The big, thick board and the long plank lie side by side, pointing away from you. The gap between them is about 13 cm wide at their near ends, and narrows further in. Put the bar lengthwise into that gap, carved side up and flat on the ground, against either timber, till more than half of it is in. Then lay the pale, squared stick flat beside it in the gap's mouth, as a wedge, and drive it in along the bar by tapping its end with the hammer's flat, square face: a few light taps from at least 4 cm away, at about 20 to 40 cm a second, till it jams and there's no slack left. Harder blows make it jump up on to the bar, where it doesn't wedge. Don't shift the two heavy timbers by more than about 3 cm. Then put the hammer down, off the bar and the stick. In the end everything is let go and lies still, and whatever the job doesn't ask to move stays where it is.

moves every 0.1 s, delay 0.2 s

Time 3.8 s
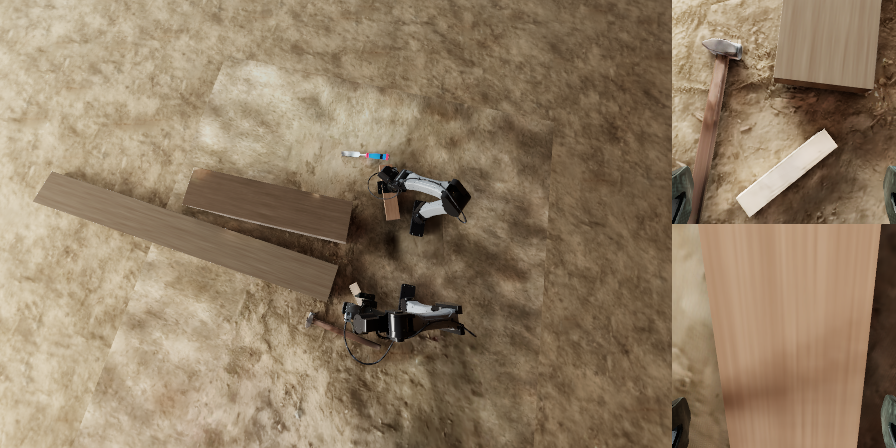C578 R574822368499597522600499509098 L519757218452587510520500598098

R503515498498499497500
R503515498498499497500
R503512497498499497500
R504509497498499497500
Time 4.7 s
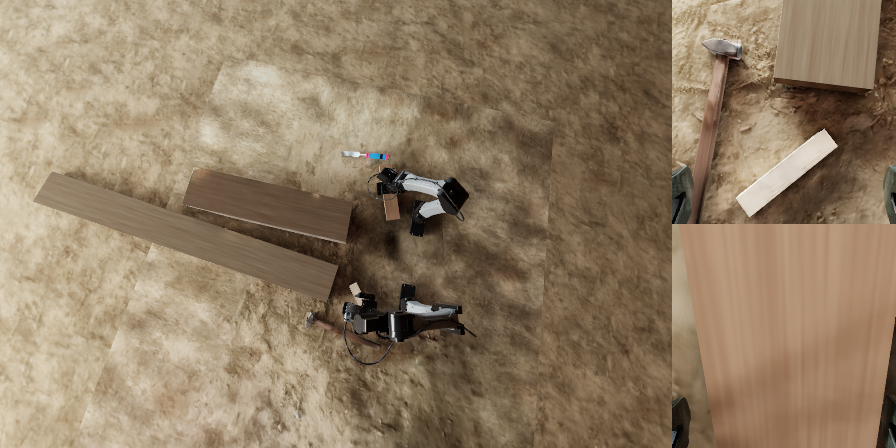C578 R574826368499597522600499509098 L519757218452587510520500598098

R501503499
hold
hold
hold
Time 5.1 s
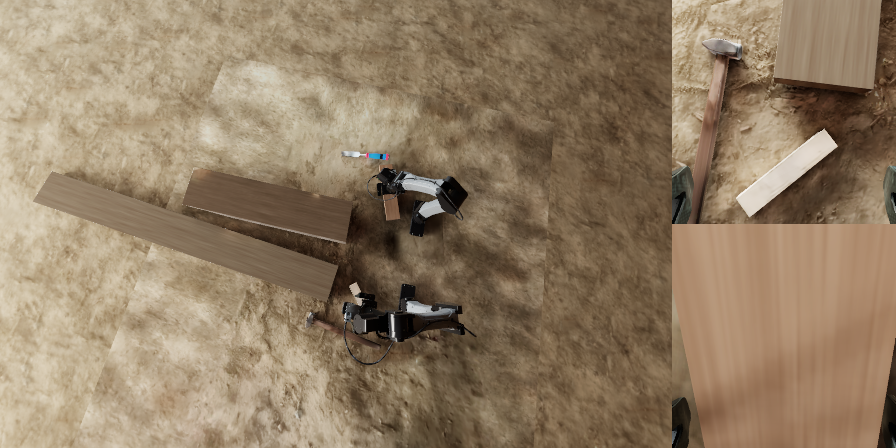C578 R575827368501598521600497509098 L519757218452587510520500598098

hold
R500500500500500500460
R500500500500500500460
R500500500500500500460
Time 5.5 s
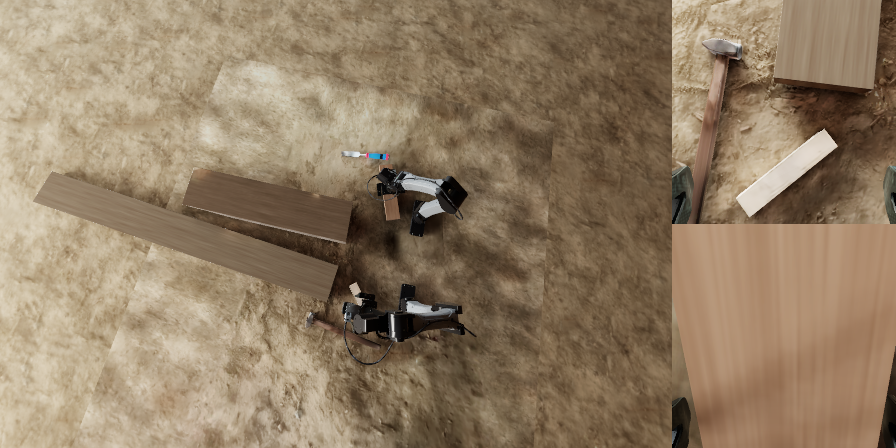C578 R575827368501598521600497509088 L519757218452587510520500598098

R499500500500500501460
R499500500500500501460
R499500500500500501460
R500500500
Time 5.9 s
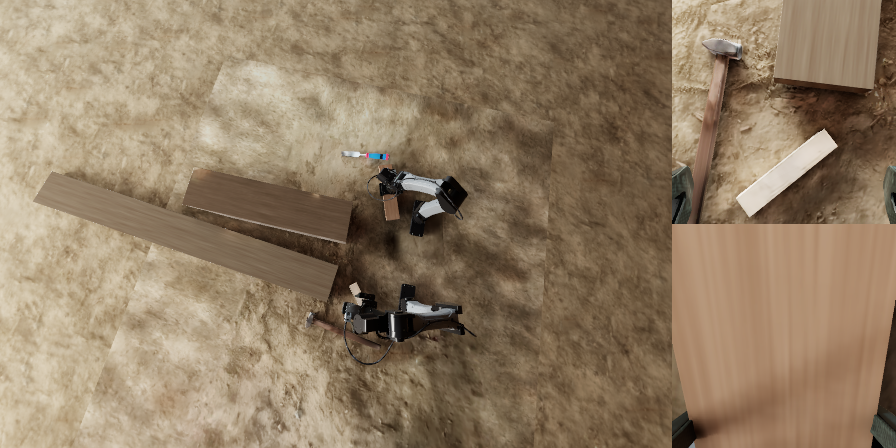C578 R575828368502598521599496509072 L519757218452587510520500598098

hold
R500492499 L501501503503499501500
R500485499 L502502505506499502500
R499470499 L504503511512498504500
R495455502502500503490 L507500515518496506500
R486453509504500507490 L508498516517496506500
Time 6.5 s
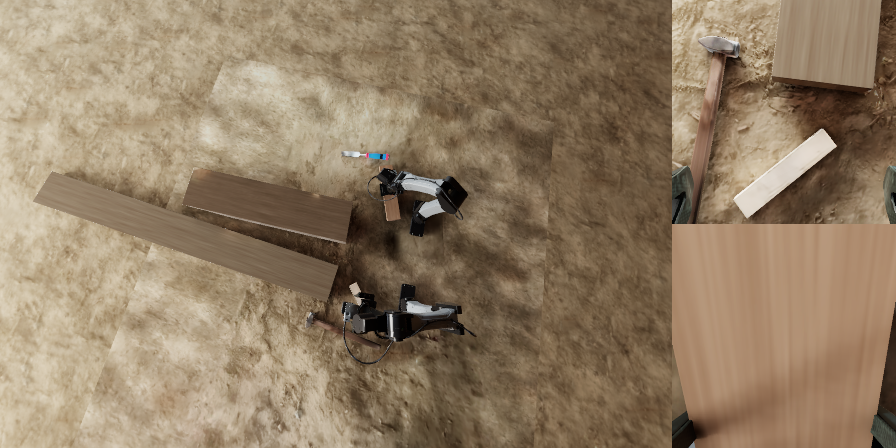C578 R577827366505598518599493510072 L518759218452587512520498598098

R478453507505500513490 L508499519520496506500
R479454498503499515490 L508501522523496506500
R476459485500498519490 L509502524527496506500
R468463479499498525490 L511501526529496506500
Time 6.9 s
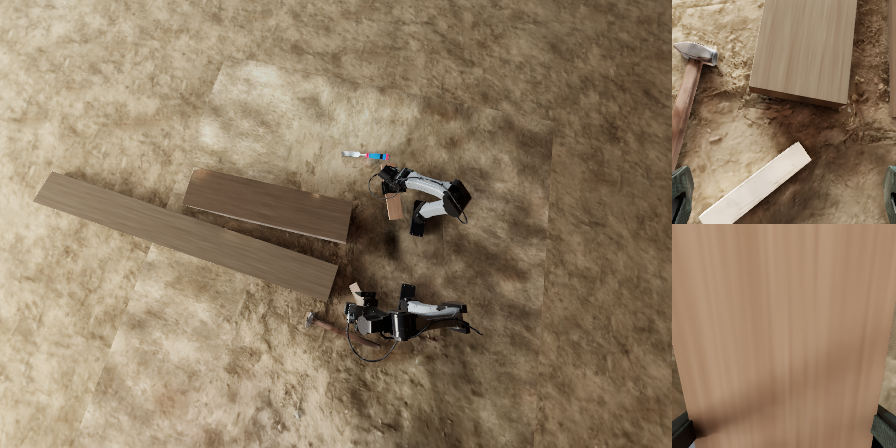C578 R577817365503598518599495510072 L520761222446581523517484597098

R465468472496497528490 L512501527530497504500
R465471468494498529490 L512502528530499502500
R467476465492498528490 L512502529530501501500
R470480461490497527490 L512503529530503499500
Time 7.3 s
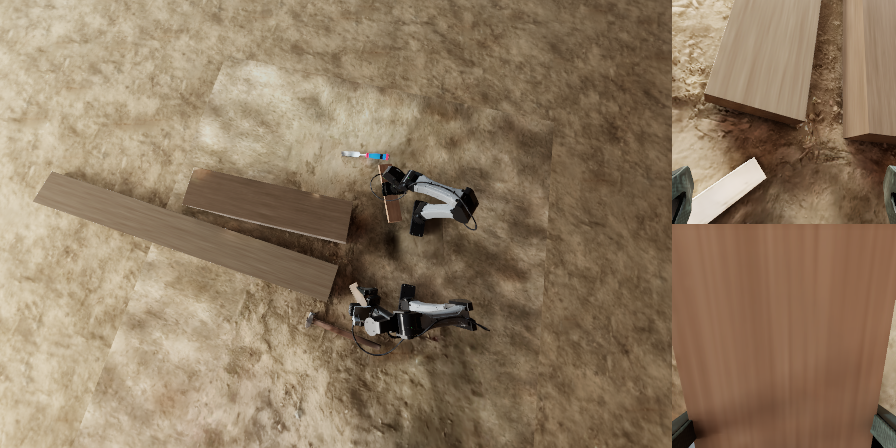C578 R571809359483597517598515514072 L522763228439569539514461591098

R471480460489496526490 L513502529531504498500
R471478460488495526490 L513501529531505498500
R472477460486493525490 L515501530531506497500
R473477459485492524490 L516501529530508496500
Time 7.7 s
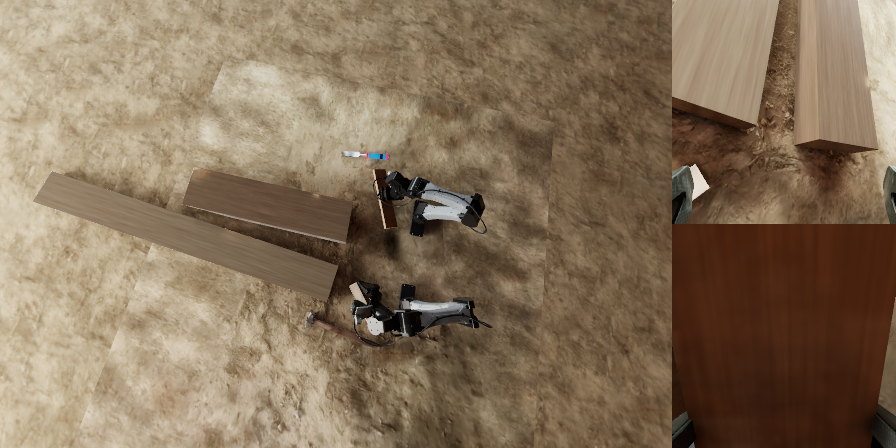C578 R563805350458590511590540517072 L524767235438554556516438577098

R473476457484490523490 L517502529529510493500
R473475456484489523490 L518503530528512491500
R475474456483488523490 L519503530527514490500
R477474456483487522490 L520503531526516489500
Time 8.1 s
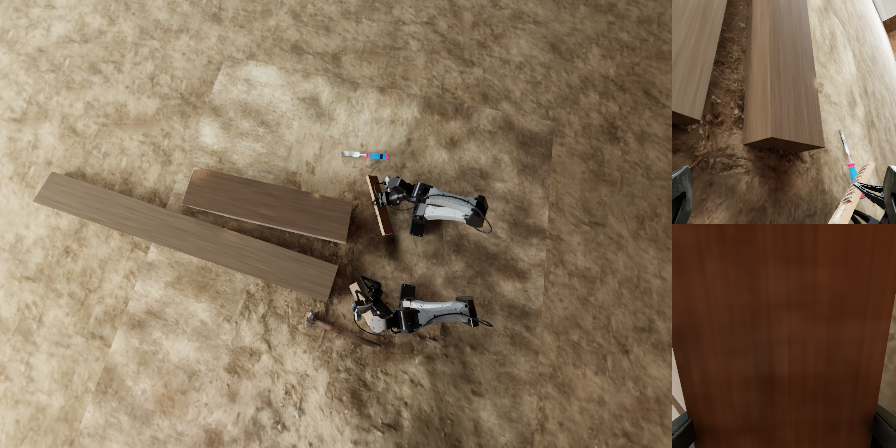C578 R555801340438578499577561519072 L526769242441537572519420557098

R478473455483485520490 L521504531525518488500
R478473454483483519490 L522505531524519487500
R479473454483481517490 L522508530521521484500
R481476454482480515490 L522510530518523481500
